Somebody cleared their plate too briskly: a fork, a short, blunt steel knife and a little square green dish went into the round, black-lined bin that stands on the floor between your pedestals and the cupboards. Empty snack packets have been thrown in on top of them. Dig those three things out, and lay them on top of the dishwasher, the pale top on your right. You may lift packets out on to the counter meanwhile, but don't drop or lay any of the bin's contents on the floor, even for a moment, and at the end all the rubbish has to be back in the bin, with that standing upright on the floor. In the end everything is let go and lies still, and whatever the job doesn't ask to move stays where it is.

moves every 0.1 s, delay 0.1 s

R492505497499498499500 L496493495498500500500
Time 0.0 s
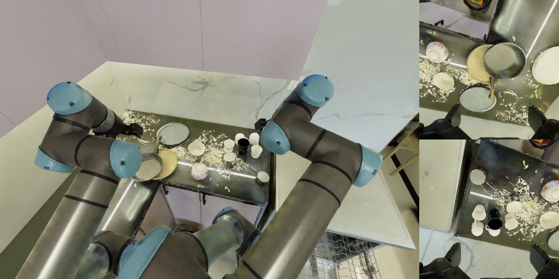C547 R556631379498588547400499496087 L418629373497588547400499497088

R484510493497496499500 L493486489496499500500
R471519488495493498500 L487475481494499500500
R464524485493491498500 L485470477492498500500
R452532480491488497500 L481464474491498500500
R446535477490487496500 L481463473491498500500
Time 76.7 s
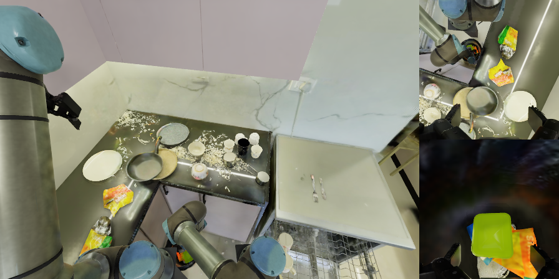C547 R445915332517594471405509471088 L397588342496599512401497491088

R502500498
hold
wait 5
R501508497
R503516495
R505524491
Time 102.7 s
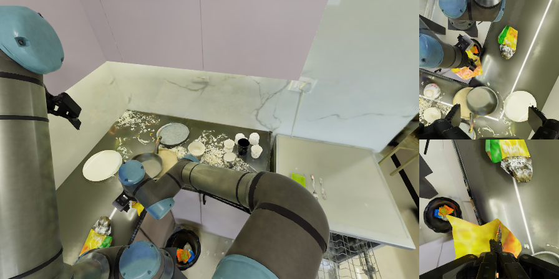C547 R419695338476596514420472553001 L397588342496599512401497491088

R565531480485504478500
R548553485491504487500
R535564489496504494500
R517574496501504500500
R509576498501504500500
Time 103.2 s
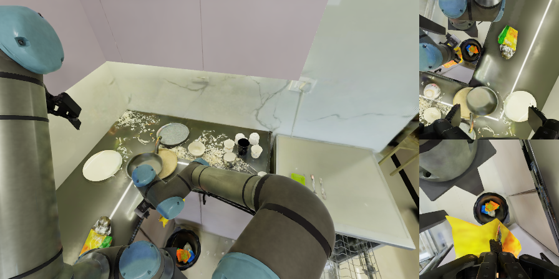C547 R443715331500600500420500560001 L397588342496599512401497491088

R502578500500503500500
R501579500500503500500
R499579501
R500579500500503500500
R500578500500503500500
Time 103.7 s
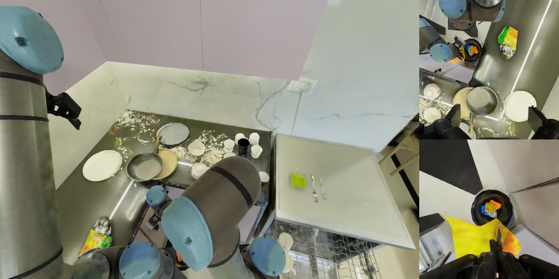C547 R444750331500600500423500563001 L397588342496599512401497491088

R500578500500504500500
R500578501500503500500
R499578502500503500500
R498578501498503502500
R498578500496503504500
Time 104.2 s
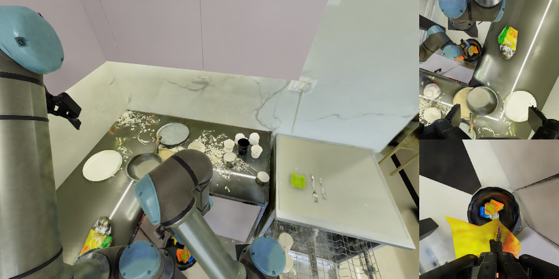C547 R444786331500600500426500567001 L397588342496599512401497491088

R497579500496503503500
R497579500498503502500
R495578500502504504500
R495578499505503507500
R493578499507503511500
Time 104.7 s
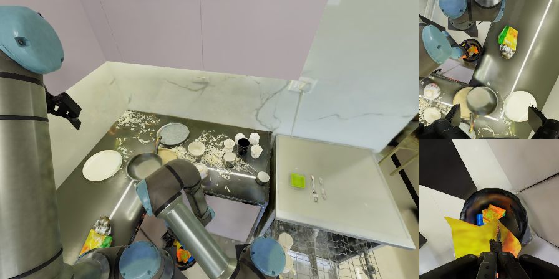C547 R443821331494600497429497571001 L397588342496599512401497491088

R490578499508503513500
R489577497507503517500
R489577497506503518500
R492573498504502513500
R494570499502501507500
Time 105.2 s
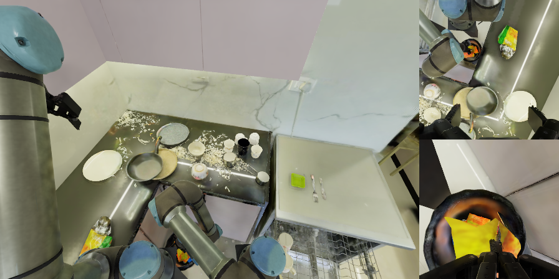C547 R439857330471595508436474572001 L397588342496599512401497491088

R497567500
R499568499
R500567500
R500568500
R500561500
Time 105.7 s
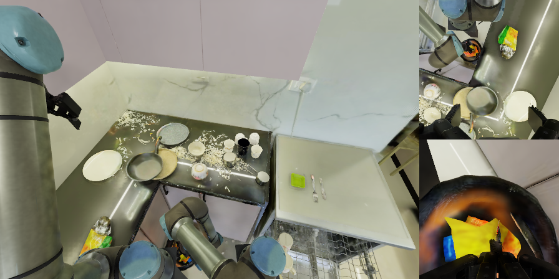C547 R437888329468594509437471572001 L397588342496599512401497491088

R500556500
R500543500
R499535501
R500524500
R500520500
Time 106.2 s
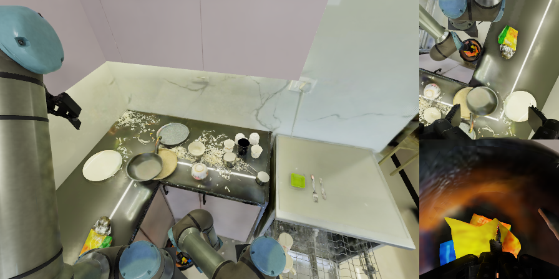C547 R437909329468594509437471572001 L397588342496599512401497491088

R500510501
R499504501
hold
hold
hold
R499499501500500500514
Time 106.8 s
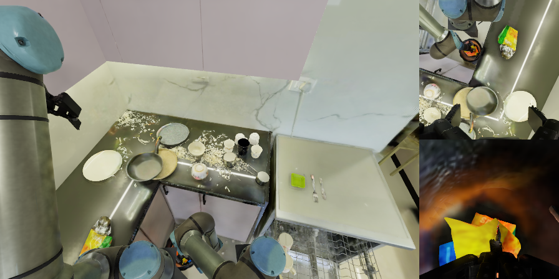C547 R438913329468594509437471573001 L397588342496599512401497491088

R499499501500500500513
R499499501500500500525
R500499501500500500513
R502488500500500500513
R504478499
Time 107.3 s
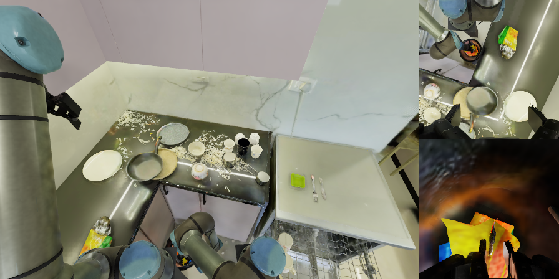C547 R438912329468594509437471573026 L397588342496599512401497491088

R506460499
R507451499
R509435499502501498500
R510427500504500496500
R510421502502497493500
